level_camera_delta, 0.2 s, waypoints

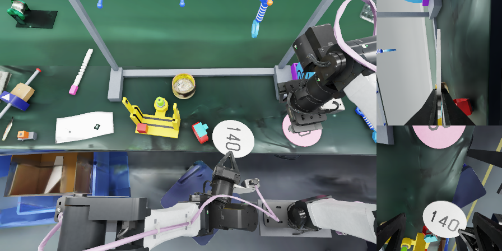R 251 525 195, -1 100 0, 16 0 -99, 75. L 111 628 104, 29 27 92, -9 96 -25, 4. Camera 715, -1 95 30, 100 2 0

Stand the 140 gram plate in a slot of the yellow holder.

R500500500500500500501 L502483505496501503496
